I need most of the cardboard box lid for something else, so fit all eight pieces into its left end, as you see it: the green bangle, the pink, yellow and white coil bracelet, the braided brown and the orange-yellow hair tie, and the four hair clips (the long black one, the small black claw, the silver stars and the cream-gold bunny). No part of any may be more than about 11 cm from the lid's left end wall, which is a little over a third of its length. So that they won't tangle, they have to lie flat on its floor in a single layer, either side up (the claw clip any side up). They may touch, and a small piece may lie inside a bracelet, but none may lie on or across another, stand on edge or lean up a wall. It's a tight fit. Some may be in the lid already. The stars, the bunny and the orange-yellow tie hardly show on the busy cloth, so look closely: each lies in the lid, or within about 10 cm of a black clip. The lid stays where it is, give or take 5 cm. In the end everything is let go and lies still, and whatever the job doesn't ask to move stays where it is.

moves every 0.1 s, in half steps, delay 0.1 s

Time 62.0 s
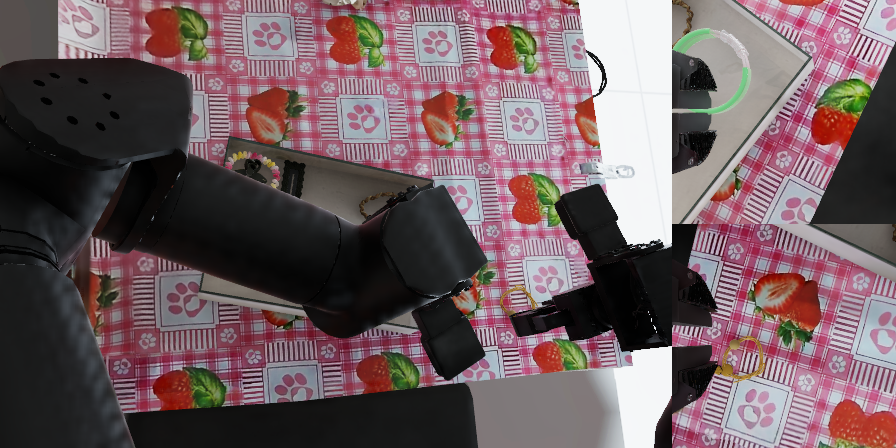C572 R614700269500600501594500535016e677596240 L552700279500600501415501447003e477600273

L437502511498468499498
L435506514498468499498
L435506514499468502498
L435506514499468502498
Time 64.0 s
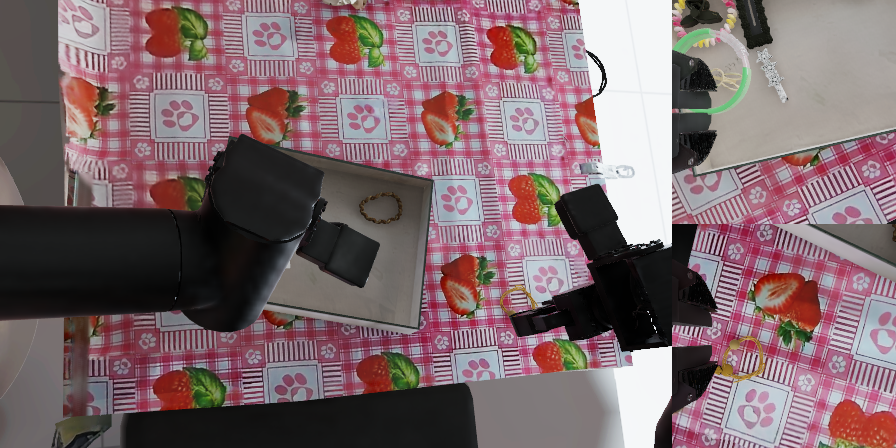C572 R614700269500600501594500535016e677596240 L517702288500600500462500408003e452602256

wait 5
L500508500
L501516498
L496526499
L496528499
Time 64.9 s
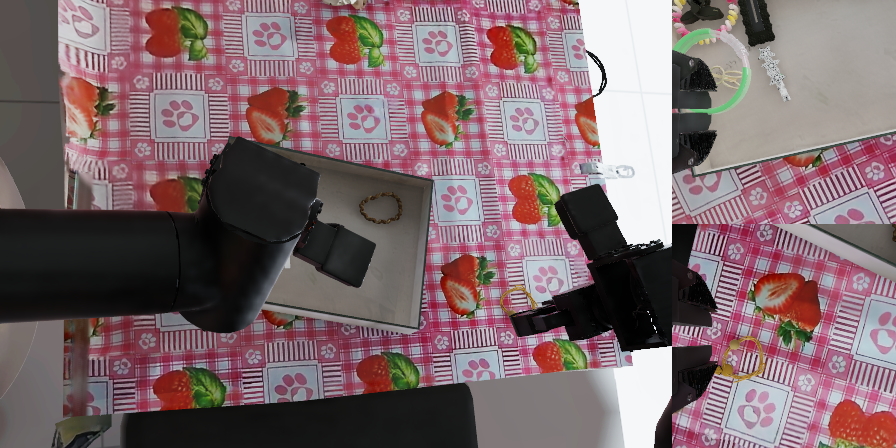C572 R614700269500600501594500535016e677596240 L516704288500600500462501407003e452602256

L493524500
L497514501
L500512500
L503514499
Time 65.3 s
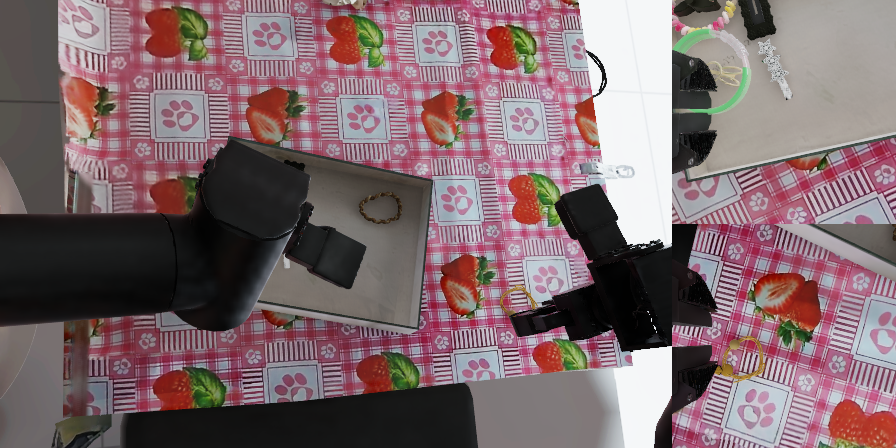C572 R614700269500600501594500535016e677596240 L515708288500600500462500407003e453604255

L501518498
L501514498
L503512499
L506512502
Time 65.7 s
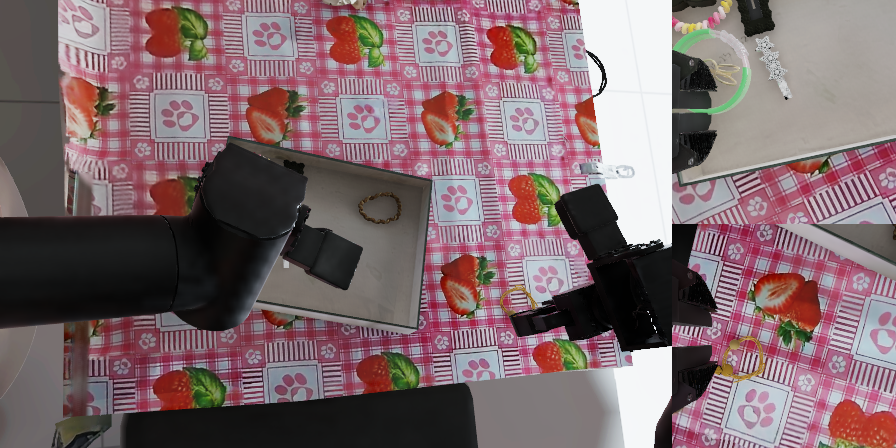C572 R614700269500600501594500535016e677596240 L515711288500600500462500407003e453605255

L506508502500500500514
L503504502500500500510
L503500502500500500508
hold
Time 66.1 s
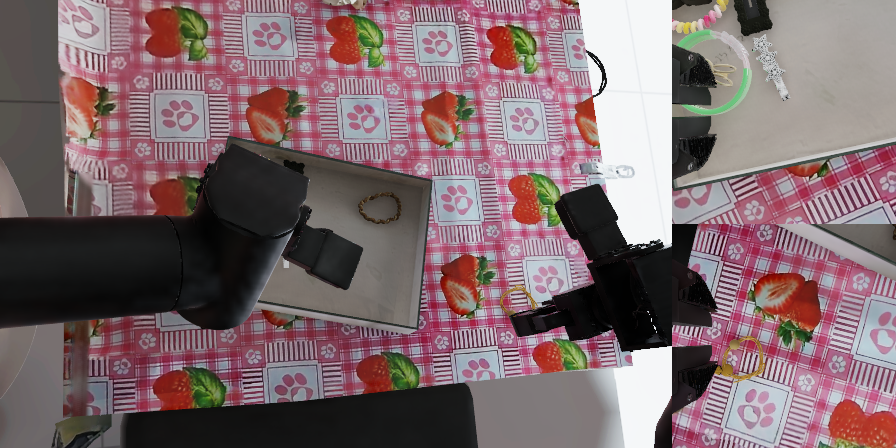C572 R614700269500600501594500535016e677596240 L515712288500600500463500407011e454605255

hold
hold
hold
hold
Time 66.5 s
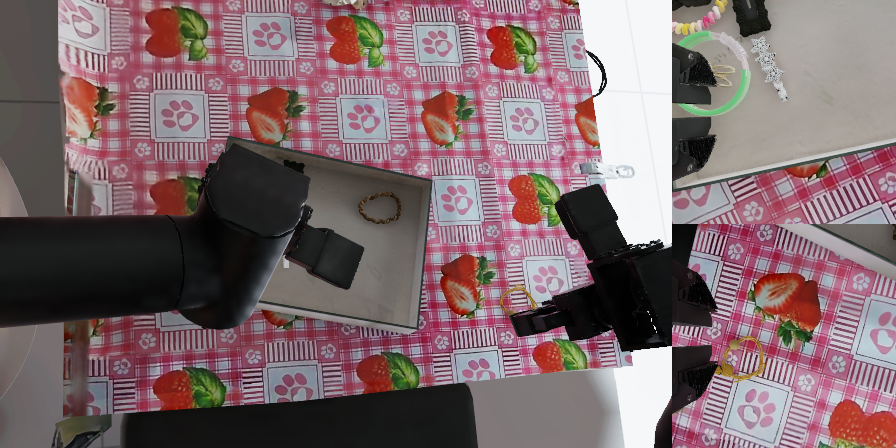C572 R614700269500600501594500535016e677597240 L516712288500600500462500407011e454605255

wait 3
R498506506 L500490500
R496514509 L500478500
R497520515 L494452501
R498522518 L486434503
R498522518 L487430505
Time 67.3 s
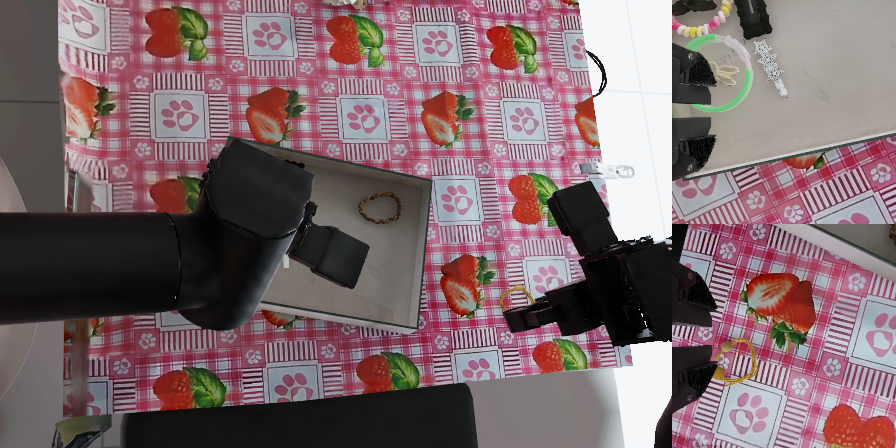C572 R612703270499600501594500535016e675599241 L515706287500600499462499407011e452603255

R499528516 L466452504503500499512
R499536516498502499500 L446472502503500499512
R502540511 L426486499502498501520
R503540509 L429490498500500500514
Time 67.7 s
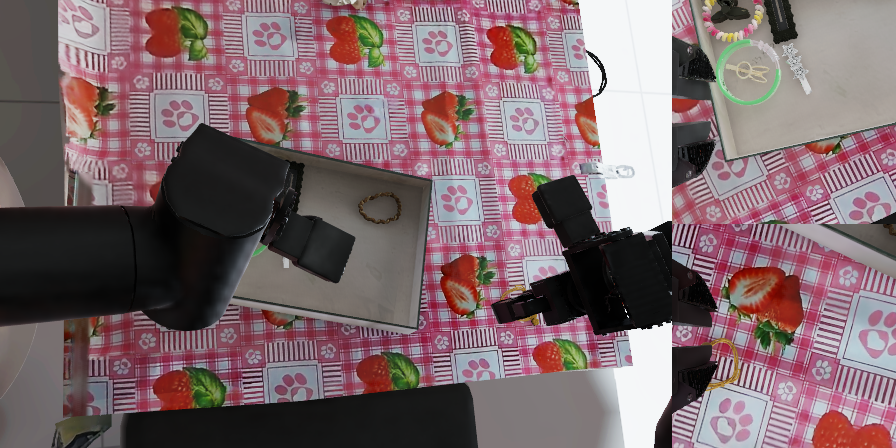C572 R611709274499600500594501534016e672603243 L508698288500600500463500407022e445596252

R505534503 L427492497499500502519
R503528499 L427492497502500501514
R504516498498500499484 L428492495502500501519
R503508495498500499484 L427492494500498500514
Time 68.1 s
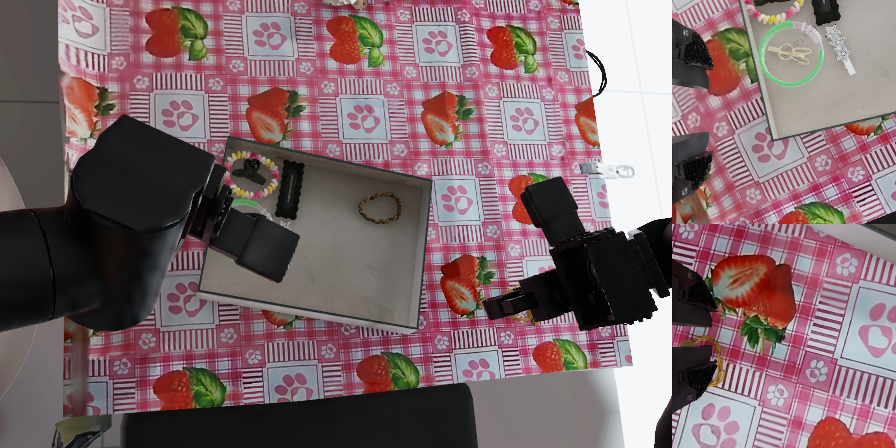C572 R611714275499600500594500534014e670606244 L494696287500600500462500407042e437590244

R502502497498500499489 L427490497500498500519
R502502497500500500494 L425492497502498501514
R502502497500500500494 L454496500502500501510
R502502497500500500494 L458496498499500502514
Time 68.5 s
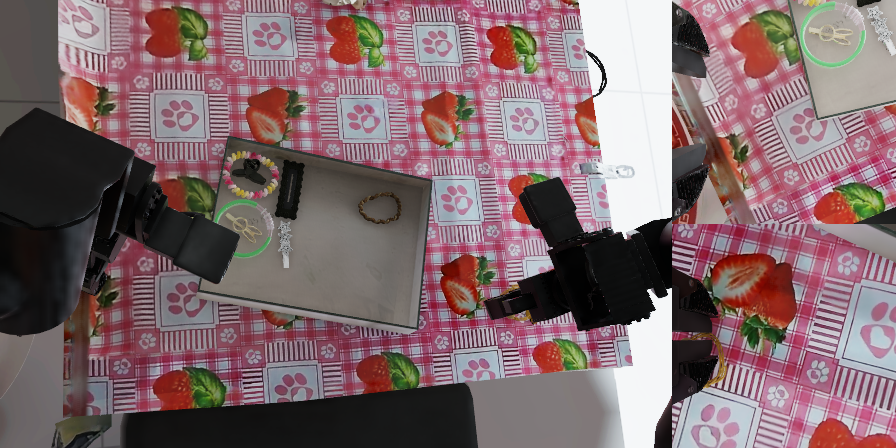C572 R611715275499600500594500534007e670606244 L481695286500600500463500407061e431585235

R502502497 L458494498500500500511
R502502497 L451496498502498501508
R502502497 L472498498
R502502497 L477498499500500500511
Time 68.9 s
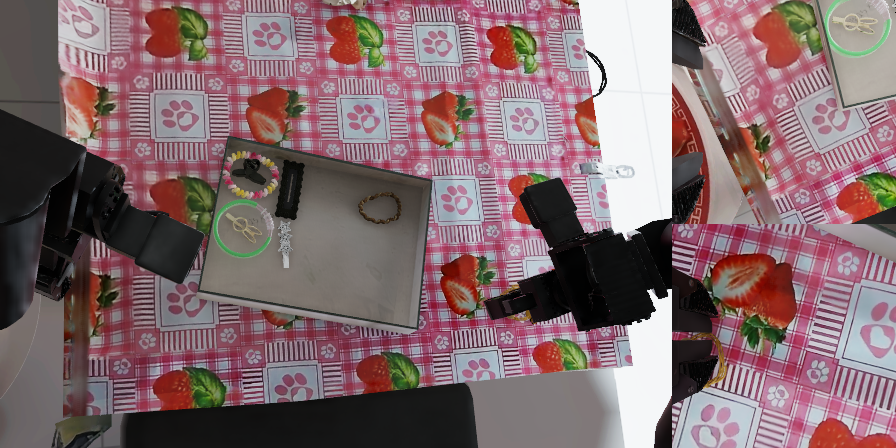C572 R611715275499600500594500534007e670606244 L474694286500600500463500407072e429582231

L476496500500500500510
L473496501499498502509
L481498499500500500505
R502502497 L483498500
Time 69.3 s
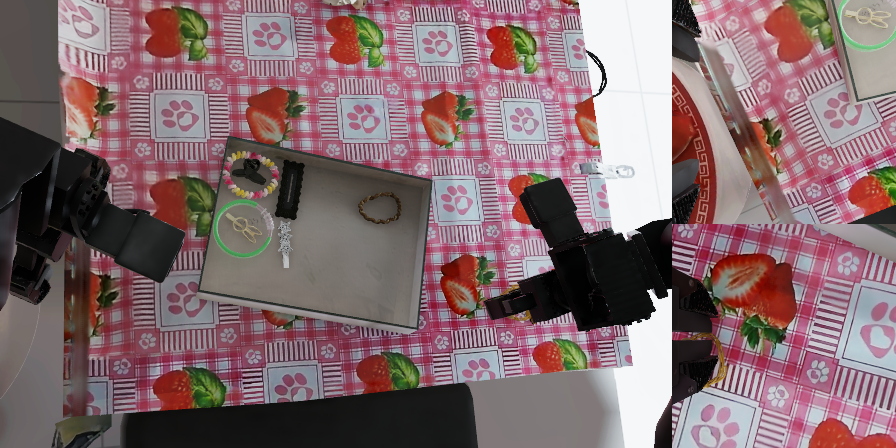C572 R611715275499600500594500534007e670606244 L470693285500600500462500407083e428581229

L481498499
R502502497 L481498499
L483498500
R502502497 L487498501
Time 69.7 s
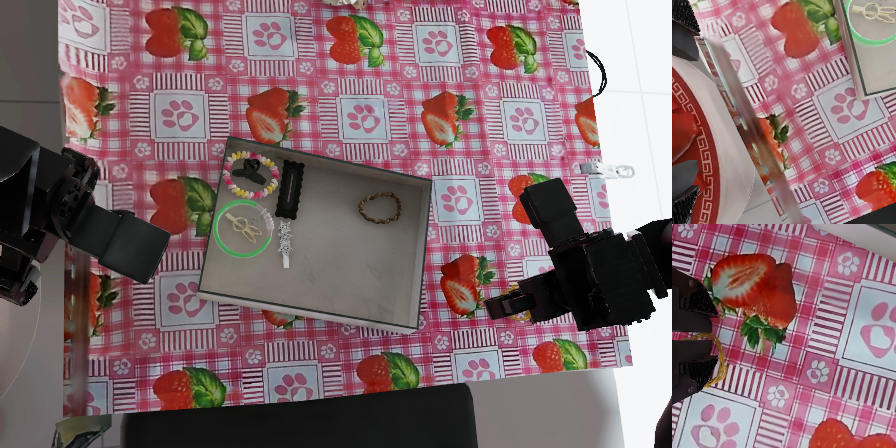C572 R611715275499600500594500534007e670606244 L467693285501600500462500407083e427580228

R502502497 L494498501
R502502497
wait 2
R502502497
hold
R502502497
hold
R502482497
R502462497
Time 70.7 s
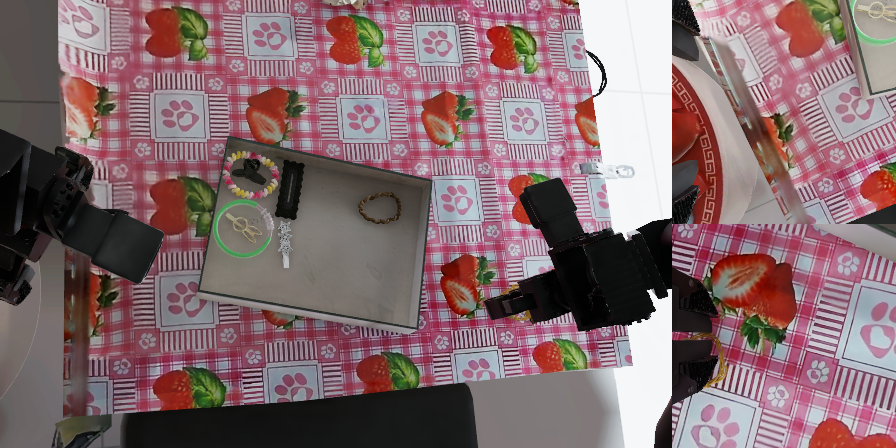C572 R611714274499600500594501534007e670606244 L466693285500600500462500407083e427579227

R491438503501496498494
R477424509501494498494
R469444510502480501494
R472470510502466501494
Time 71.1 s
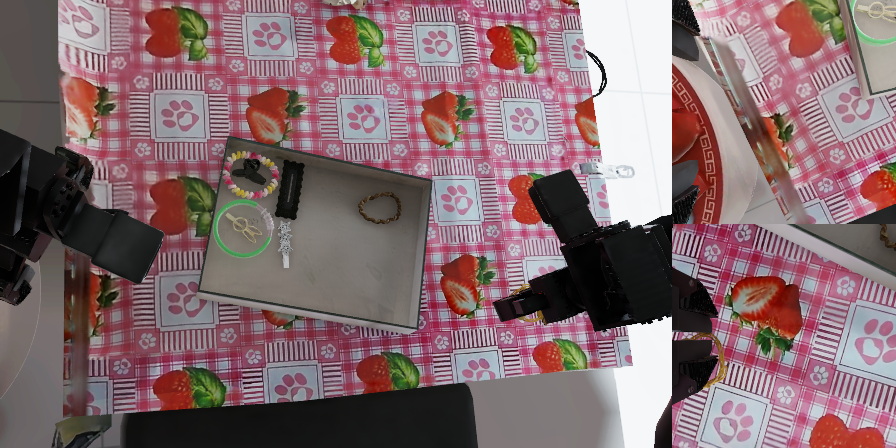C572 R608702274500600499592500540007e671603245 L466693285500600500462500407083e427579227

R467486507502462501494
R464492507502462501494
R461498508501462498494
R458500508501462498494
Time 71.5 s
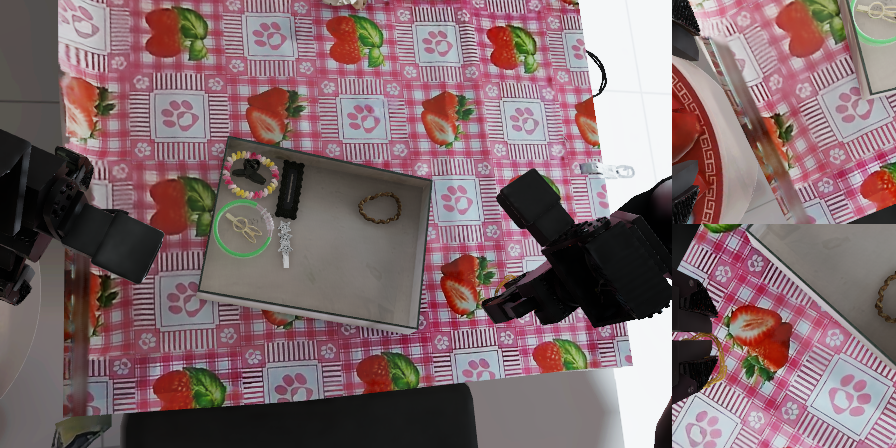C572 R602700274500600500580500561007e667606251 L466693285500600500462500407083e427579227

R458500508500462500494
R459500506500462500494
R458500508501460498494
R458502505500460500494
